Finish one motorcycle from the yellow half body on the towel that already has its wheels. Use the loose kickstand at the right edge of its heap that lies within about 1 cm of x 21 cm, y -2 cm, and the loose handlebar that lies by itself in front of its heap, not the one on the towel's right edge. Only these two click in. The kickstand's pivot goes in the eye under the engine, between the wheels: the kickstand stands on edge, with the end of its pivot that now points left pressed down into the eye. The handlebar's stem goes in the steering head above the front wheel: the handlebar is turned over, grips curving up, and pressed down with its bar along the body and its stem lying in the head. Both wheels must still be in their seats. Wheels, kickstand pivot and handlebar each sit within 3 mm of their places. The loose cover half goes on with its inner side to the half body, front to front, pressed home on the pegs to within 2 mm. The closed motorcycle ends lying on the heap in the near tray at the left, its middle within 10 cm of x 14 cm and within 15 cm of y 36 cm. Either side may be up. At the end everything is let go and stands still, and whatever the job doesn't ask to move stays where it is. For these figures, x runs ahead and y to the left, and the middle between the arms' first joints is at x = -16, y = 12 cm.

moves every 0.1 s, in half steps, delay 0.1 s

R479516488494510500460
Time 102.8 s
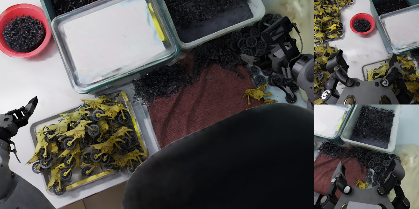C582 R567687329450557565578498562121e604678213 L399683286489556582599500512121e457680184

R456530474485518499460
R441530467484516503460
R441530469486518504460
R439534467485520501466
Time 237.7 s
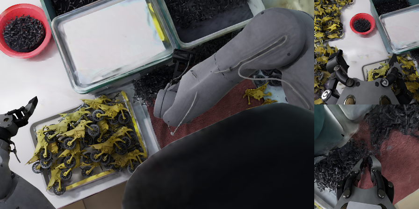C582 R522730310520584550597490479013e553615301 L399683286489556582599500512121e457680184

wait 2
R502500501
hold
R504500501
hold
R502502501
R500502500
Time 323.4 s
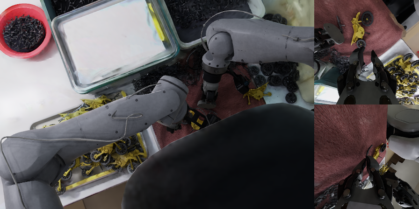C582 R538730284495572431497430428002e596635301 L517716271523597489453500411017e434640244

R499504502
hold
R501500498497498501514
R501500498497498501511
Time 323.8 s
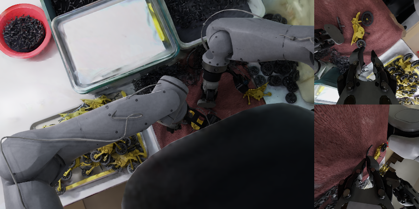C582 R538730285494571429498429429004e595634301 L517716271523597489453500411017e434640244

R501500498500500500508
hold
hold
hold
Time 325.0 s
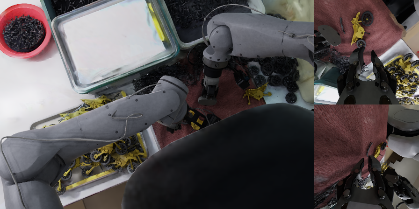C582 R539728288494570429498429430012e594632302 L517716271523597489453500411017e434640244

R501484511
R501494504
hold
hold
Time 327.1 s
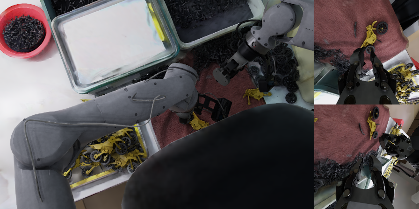C582 R545707304449574456440433457017e626616288 L528719280527595486473493404013e447633252

R509480510501528498500 L541522535494482498500
R509480511501532496500 L537530529496484499500
R507484504501522498500 L526522517496490499500
R506484506501524498500 L515524505
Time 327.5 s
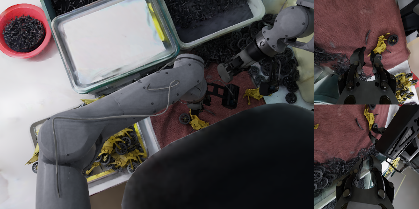C582 R547704306444575465432434468017e632615283 L535722285529595485483490402013e455636253

R509482511501530498500 L509528503
R506484506500522500500 L506524500
R506484508500522500500 L503510503
R505484510501524498500 L500502506
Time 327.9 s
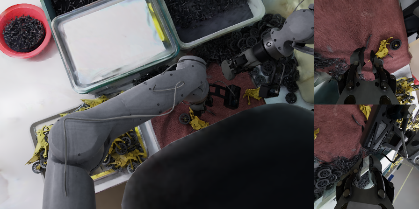C582 R548701308440576476426436481017e638615276 L537727284529594484484489402013e458638253

R506482508501522498500 L500500506
R503488503500512500500 L500500506
R501490504502512501500 L500500506
R503490505501516498500 L501498504
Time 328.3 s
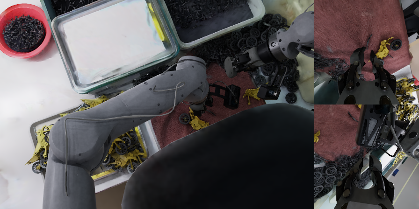C582 R550699309439577484423437490017e641617270 L537727285529594485484489402013e459638253

R503488505501516498500
R504488508500516500500
R504488506500514500500
R501492503502508501500
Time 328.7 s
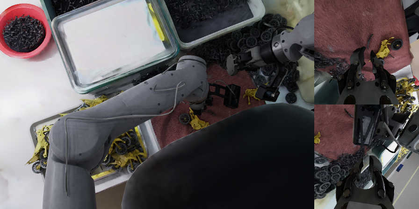C582 R551697310438578490422438499017e643617267 L537727285529595485484490402013e459638253

R498496499
hold
hold
hold
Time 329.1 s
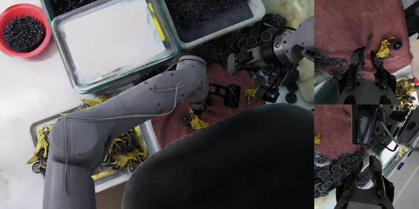C582 R550696310437578491422437500017e644618265 L537727285529594485484490402013e459638253

L503508499496498501500
L505516497491498501500
L504518495490498503500
L501514496495498503500
L501510498
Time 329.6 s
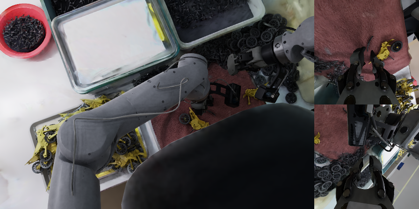C582 R550696310437578492422437500017e644618265 L538729285529594481485485402013e462639253

L501510498
L503510497
L503512497
L501510496
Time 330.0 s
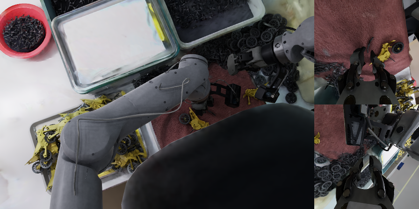C582 R550696310437578492422437499017e644618265 L538731284528594481485485402013e464640253

L501510496
L501508498497500501487
L501504498497500501487
L498502499500500500495
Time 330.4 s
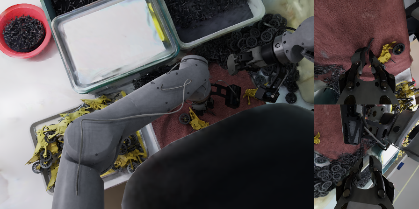C582 R550696310437578492422437499017e644618265 L539732284528594480485484402002e464640252

hold
hold
hold
hold
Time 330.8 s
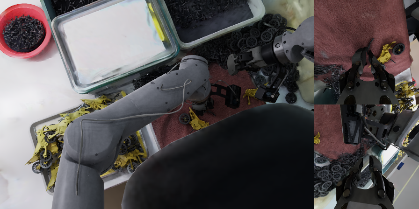C582 R550696310437578492422437499017e644618265 L539732284528594480485484402002e464640252

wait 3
L498498499
L498496499
L500494500
L501492503
L503492503
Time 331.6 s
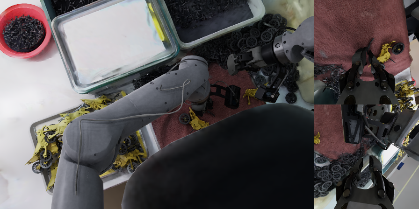C582 R550696310437578492422437499017e644618265 L538732284528594480485484402002e464640252

L503494503
L502496501
L502496501
L502496501
hold
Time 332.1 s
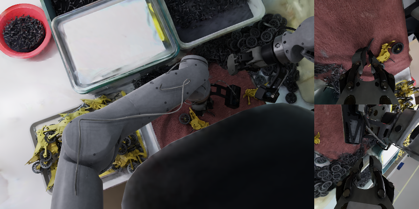C582 R550696310437578492422437499017e644618265 L538731284528594480485484402002e464640253

hold
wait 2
R529492495 L500486500
R558484490501500498500 L500472500500498500499
R553484495 L501474503
